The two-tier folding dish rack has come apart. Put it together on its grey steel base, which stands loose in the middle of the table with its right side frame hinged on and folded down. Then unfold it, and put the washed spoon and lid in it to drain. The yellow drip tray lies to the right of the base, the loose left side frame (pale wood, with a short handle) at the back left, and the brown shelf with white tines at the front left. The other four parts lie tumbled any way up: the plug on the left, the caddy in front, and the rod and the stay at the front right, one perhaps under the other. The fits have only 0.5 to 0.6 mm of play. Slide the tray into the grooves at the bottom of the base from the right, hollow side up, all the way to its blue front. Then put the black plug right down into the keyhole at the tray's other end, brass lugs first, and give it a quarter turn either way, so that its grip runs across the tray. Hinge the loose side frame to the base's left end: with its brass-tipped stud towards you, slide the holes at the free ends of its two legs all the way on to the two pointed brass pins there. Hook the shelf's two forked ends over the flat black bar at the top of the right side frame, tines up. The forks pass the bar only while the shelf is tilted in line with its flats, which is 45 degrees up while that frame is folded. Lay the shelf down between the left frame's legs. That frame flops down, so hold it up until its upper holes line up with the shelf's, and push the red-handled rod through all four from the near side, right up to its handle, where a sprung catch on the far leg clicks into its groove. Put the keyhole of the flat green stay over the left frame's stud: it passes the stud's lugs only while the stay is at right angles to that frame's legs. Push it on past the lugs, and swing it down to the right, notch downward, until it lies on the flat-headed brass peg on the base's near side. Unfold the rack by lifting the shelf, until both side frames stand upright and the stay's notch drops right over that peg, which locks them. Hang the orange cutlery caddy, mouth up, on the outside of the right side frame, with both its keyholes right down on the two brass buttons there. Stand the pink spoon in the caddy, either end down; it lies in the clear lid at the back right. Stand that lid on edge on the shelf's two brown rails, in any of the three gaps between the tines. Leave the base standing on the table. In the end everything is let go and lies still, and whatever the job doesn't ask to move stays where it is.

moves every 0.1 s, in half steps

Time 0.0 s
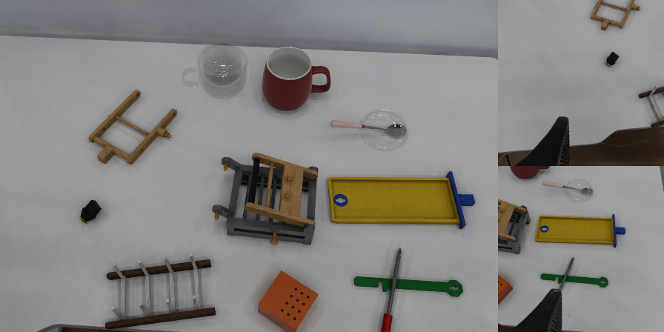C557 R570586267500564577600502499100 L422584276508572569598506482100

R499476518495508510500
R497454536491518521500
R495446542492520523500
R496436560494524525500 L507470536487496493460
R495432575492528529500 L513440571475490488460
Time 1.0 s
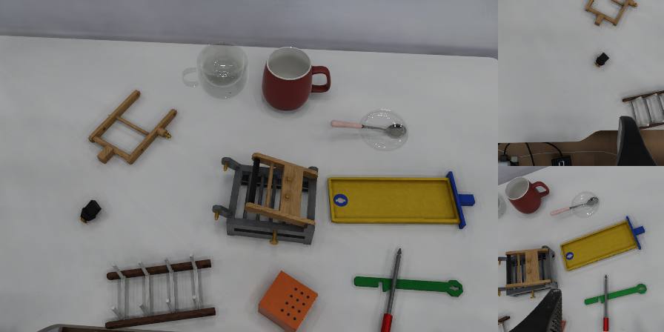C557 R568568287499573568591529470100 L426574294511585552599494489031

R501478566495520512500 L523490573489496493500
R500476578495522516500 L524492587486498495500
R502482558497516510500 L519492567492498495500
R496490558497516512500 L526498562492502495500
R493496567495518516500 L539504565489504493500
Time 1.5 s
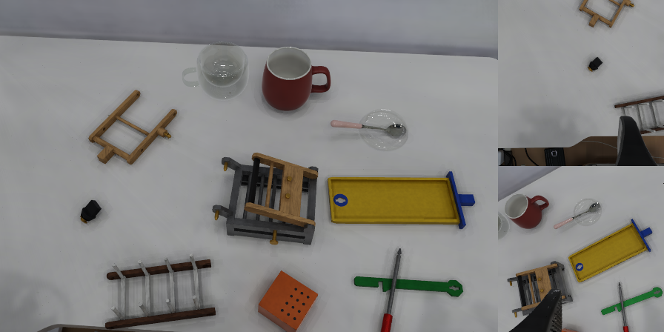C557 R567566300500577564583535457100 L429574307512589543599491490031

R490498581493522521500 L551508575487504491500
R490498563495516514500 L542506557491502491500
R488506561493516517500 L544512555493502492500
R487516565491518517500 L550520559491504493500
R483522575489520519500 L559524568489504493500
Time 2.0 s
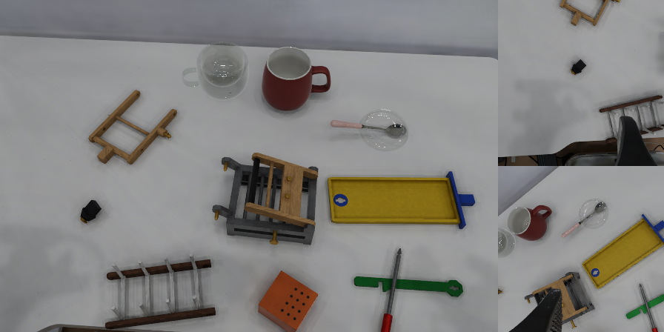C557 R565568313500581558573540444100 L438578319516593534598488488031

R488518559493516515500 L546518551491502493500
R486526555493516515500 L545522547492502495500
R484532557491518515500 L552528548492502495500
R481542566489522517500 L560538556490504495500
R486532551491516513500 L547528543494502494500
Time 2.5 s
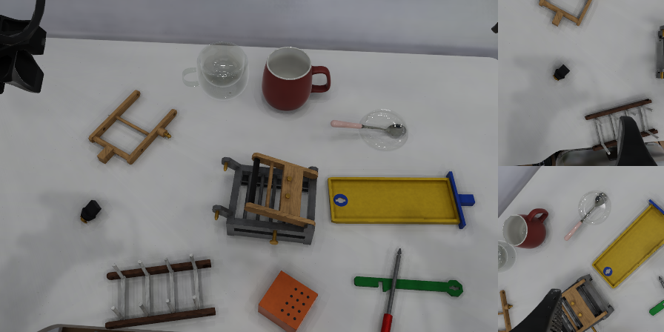C557 R563576325499587550560541431100 L447585328517595525598486486031

R485540547491516511500 L549532541494502494500
R485548549489516511500 L555536540492500495500
R482560553485520513500 L563546546490502495500
R485546541489516509500 L551536535492500497500
R485550537489516509500 L550538531494500496500
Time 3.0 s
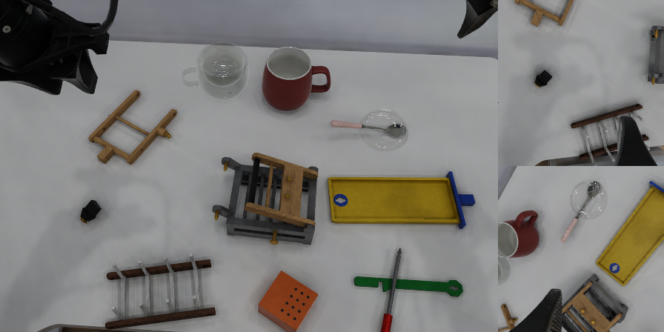C557 R561586333498591541548537420100 L456594335518597517598484485031

R485558537489518509500 L554544530494500496500
R485572541485520509500 L561554534492502497500
R488554531488516507500 L548542525494502496500
R488556527488516507500 L548544521494500496500
R486562525488516507500 L554550520492500497500
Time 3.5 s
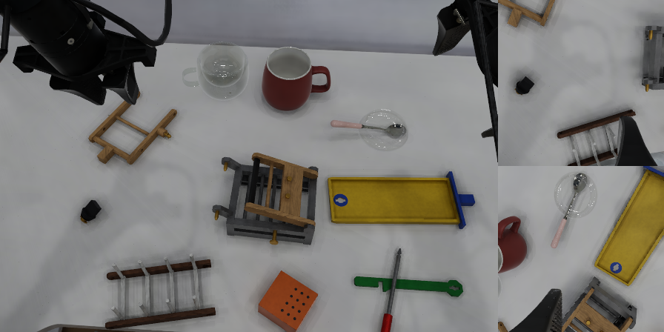C557 R559599339499595532537530412100 L465604340518598511597484484031

R484576527486520507500 L562560524492500497500
R487558521488514505500 L547544517494500498500
R487560519488514505500 L547546513494500498500
R487566517488516503500 L549552511494500498500
R485580517486520503500 L557564512492500499500
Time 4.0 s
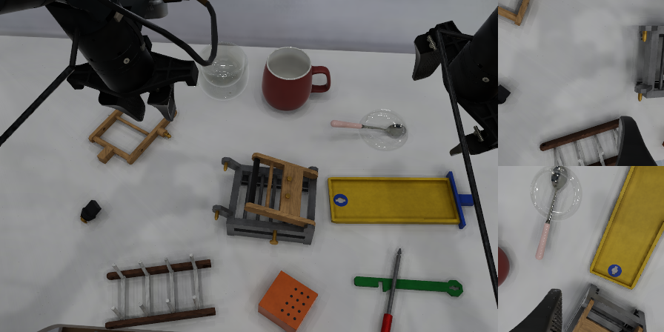C557 R557614343499598522525521406100 L473616342516599504597484483031

R489562513488516503500 L545550509494500498500
R491562511490514503500 L544552505494500498500
R491568511488514503500 L546558503494500498500
R489582509486518503500 L552568502494500498500
R488562507490514501500 L542552501
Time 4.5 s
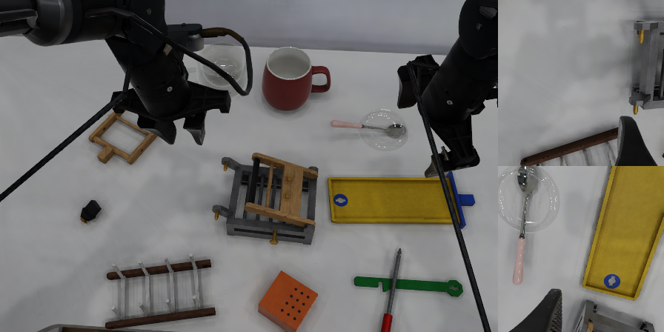C557 R556629344500599512514512402100 L481629342515599498597485482031

R488562503490514501500 L542552497494498498500
R488568503490516501500 L544558497494498498500
R490578501488518501500 L548566495494500500500
R492564499488514501500 L540554493
R492556499490512501500 L533546492496498498500
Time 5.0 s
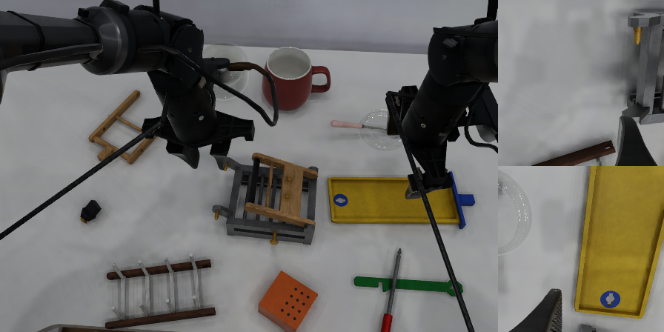C557 R555643344501600503504503400100 L488642340512599494597487482031

R492548501494510500500 L530540494496498498500
R492544499494510500500 L528536496
R492538499494508500500 L526532494498498498500
R494530500496508500500 L524526494498498498500
R494526500496506500500 L522520496
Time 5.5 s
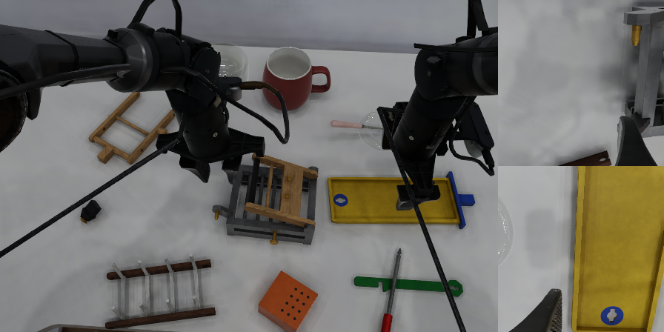C557 R555651343502600499499499400100 L491649339511599491597487482031

R494522500496506500500 L518518499498498498500
R494520500 L518516499
R494520498496504500500 L518516497
R494520498 L518516495
R494516500498504500500 L516510497498498498500
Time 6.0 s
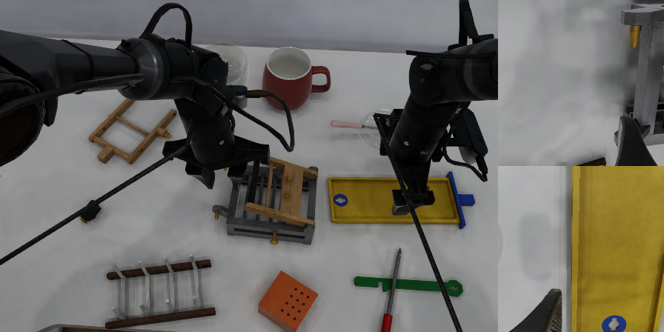C557 R554654343502600497496497400100 L492652338511599490597488481031

R496510500 L514506499
R496506500 L510502501
R496504502 L508500497
R496504500 L506500496
R496504500 L506500496
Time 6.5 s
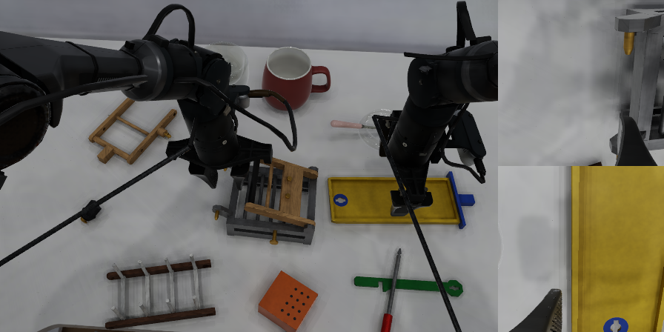C557 R554655343502600497495497400100 L493652339512599490597487482031

R496504500 L506500496
L504500498
hold
hold
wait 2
R504520504 L498518506502500500500
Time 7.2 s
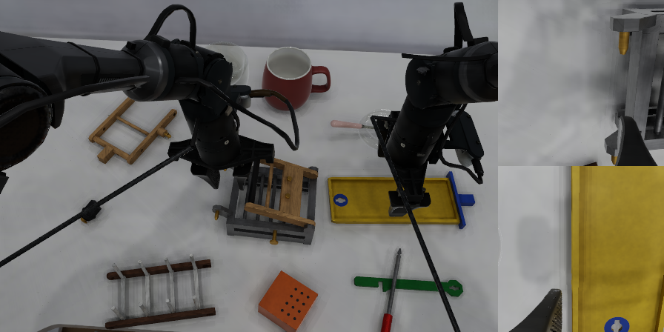C557 R554656343502600497495497400100 L494653339512599490598486483031

R509538507502500498500 L499534512
R508534505 L499530514
R506532504 L503530512504500498500
R506530504 L507526512506500498500
R506530506 L509526511506502498500
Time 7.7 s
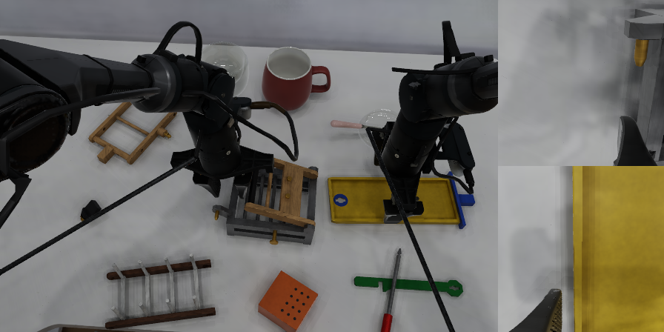C557 R554663344502600497494497400100 L494659339511599489598487483031

R506522504 L509520509506502498500
R506518504 L509516507
R506516504 L507514508
R504516504 L507514508
R506516502 L507516508
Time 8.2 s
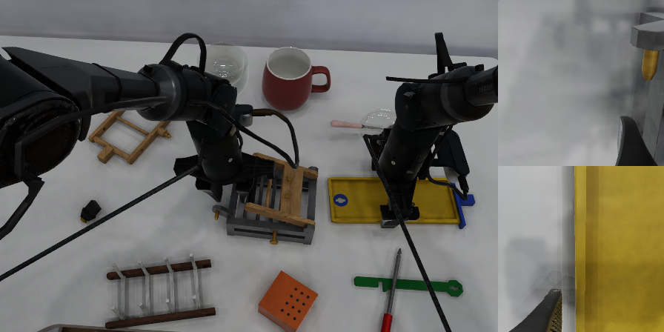C557 R554667344502600497494497400100 L494663339511599490598487483031

R506516502 L507516508
R506516502 L509516507
R506510502 L509512507
R506506502 L511508507
R506500504 L511504507
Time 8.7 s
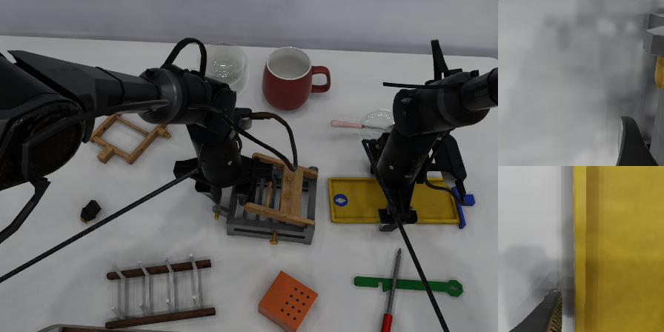C557 R554670344502600497494497400100 L494665339511599489598487483031

R506500504 L511504507
R506500502 L511504507
R506500502 L511504507
R504500500 L510502505
L510502505
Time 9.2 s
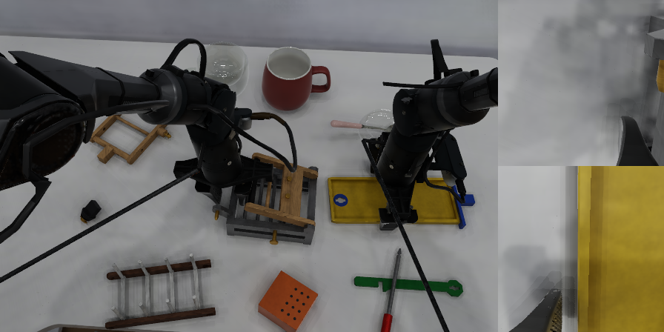C557 R554670344502600497495498400100 L494665339511599490598487483030

L510502505
L510500503
L510500503
L510500503
L508500501
L508500501
L508500503
L508500501
L508498501
L508498501
L508500501
R500500500500500500460 L508500501502500498470
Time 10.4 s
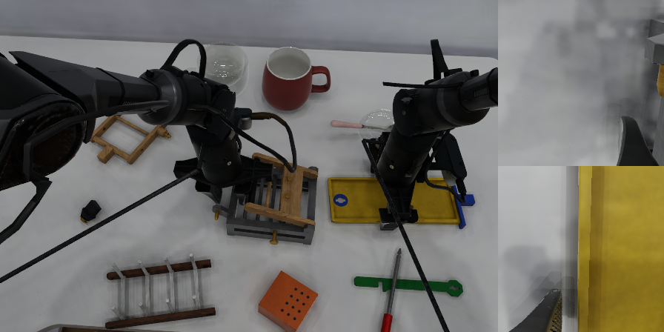C557 R554670344502600498495498400093 L495665339512599491597487482023

R500500500500500500460 L508500501502500498470
R500500500500500500460 L500498500500500500485
R500500500500500500460 L498496500498500500487
R500500500500500500460 L498498500498500500487
R500500500500500500460 L498498500498500500487
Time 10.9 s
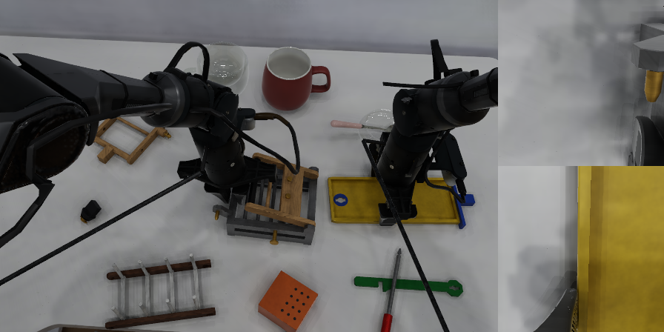C557 R554670344502600498495498400084 L495666340512599492597486482014

hold
hold
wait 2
R498490496
R495482492
R493482490
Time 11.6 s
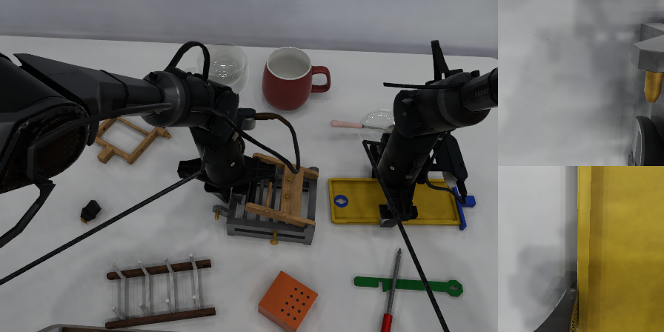C557 R554669343502600497495497400084 L495666340512599491597487481014

R494482496502502500490
R485484487502508500490
R482488475502510500490
R480490471502512500490
R482490477502510502490
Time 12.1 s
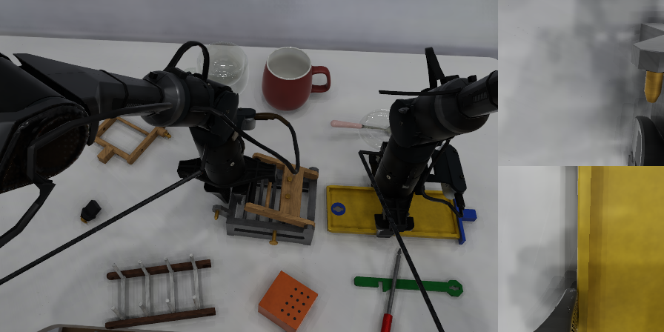C557 R552669338503600496489496401084 L495666340512599491597487481014

R487490491504506502490
R490490495504506502490
R487490493504506502490
R485490489502506502490
R485490489502506500490
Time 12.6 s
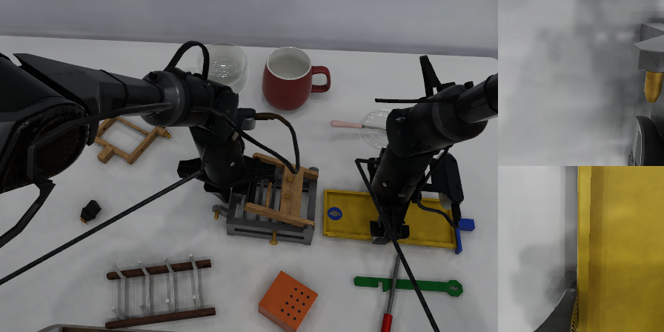C557 R551668336502600497485498401084 L495666340512599491597487481014

R485490493
R486492495500504500490
R488492501
R492492503
R496490502
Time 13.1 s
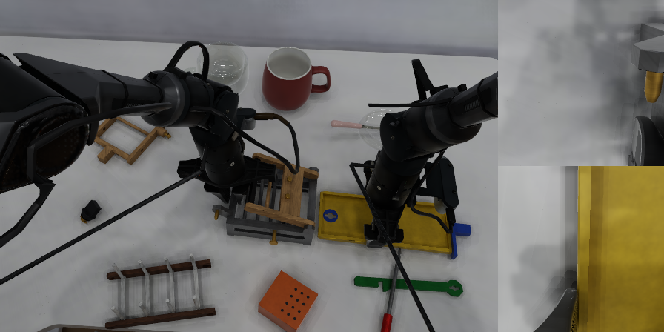C557 R549668334502600497483497401084 L495666340512599491597486481014

R496492502
R496492502
R496492502
R498492502
R498494502
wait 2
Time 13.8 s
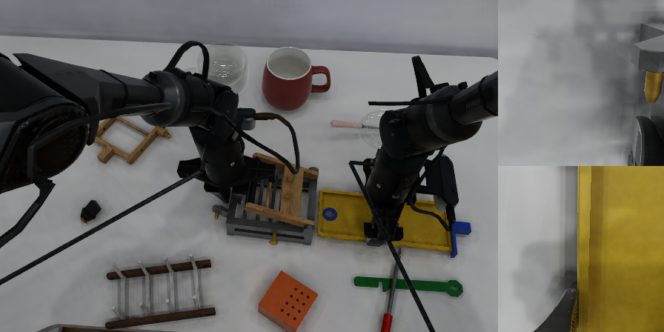C557 R549667335502600497483498401084 L495666340512599491597486481014

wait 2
R496500500
R492500501
R492500501
R492500501
R494500500
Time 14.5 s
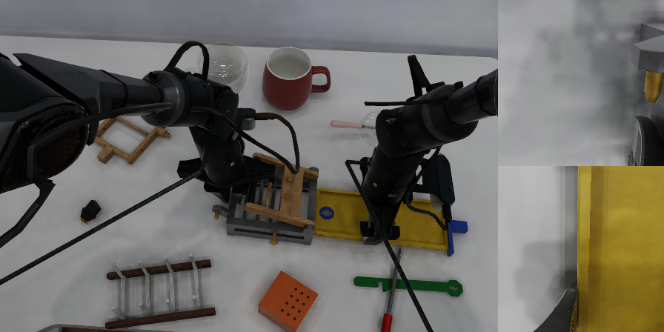C557 R547667335502600497483498401084 L495666340512599491597486481014

R494502500
R492502501
R492502501
R490502501
R488504501
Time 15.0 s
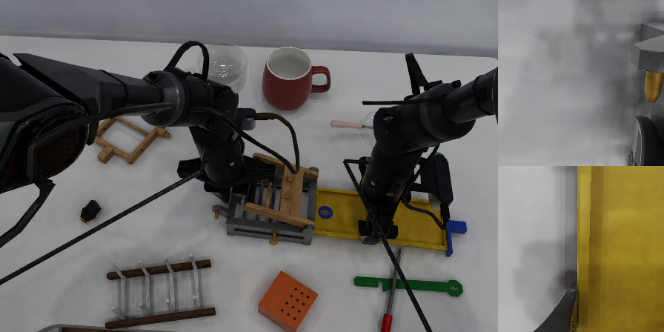C557 R547667335503600497482497402084 L495666340512599491597486481014

R484504503
R480504503
R478504504
R476504504
R476506504
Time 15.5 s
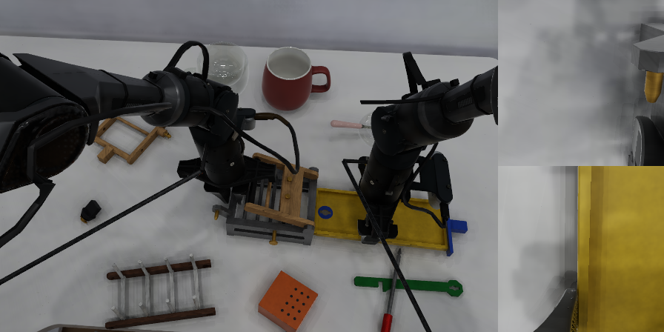C557 R547667335504600496482496402084 L495666340512599491597486481014

R476506504
R476506504
R476506504
R478506504
R480506503
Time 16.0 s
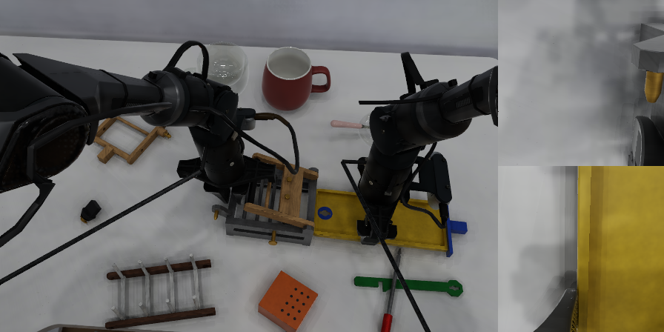C557 R546667335504600495482496402084 L495666340512599491597487480014

R480504503
R484502505
R488500505
R488500505
R488500505
R488502505
R488500505
R488500505
R488502505
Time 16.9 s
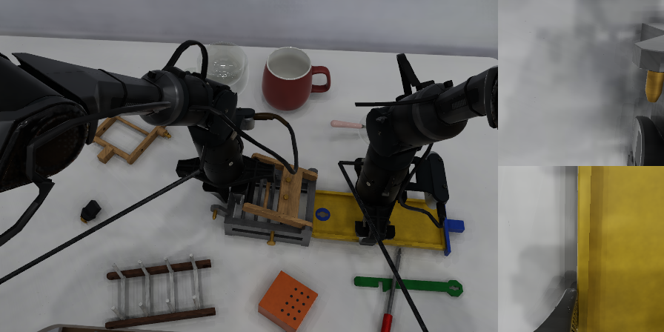C557 R546667335504600495484496401084 L495666340512599491597487480014

R488502503
R488500503
R488500505
R498500502
R508500501
R514500501504504504490
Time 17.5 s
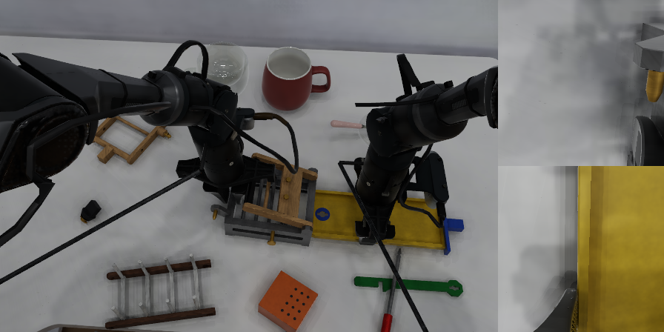C557 R545667335504600496485497401084 L495666340512599491597487482014

R518500501502504504490
R524498496500506502490
R534496496
R528496494
R521498490
